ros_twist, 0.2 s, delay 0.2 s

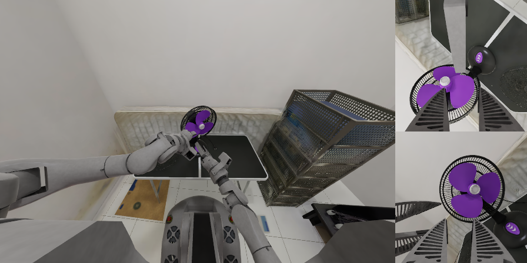R 380 8 306, 91 42 -1, 27 -59 -76, 54. L 404 67 354, 79 -21 -57, -28 71 -65, 67. Base. Camera -108 24 811, 78 0 -62, 0 -100 0

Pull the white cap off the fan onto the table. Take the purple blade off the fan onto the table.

right_twist: {linear: {x: 0.000, y: 0.000, z: 0.000}, angular: {x: 0.00, y: 0.00, z: 0.00}}
right_gripper: {position: 0.054}
left_twist: {linear: {x: 0.000, y: 0.000, z: 0.000}, angular: {x: 0.00, y: 0.00, z: 0.00}}
left_gripper: {position: 0.067}
cmd_vel: {linear: {x: 0.033, y: -0.033}, angular: {z: 0.03}}
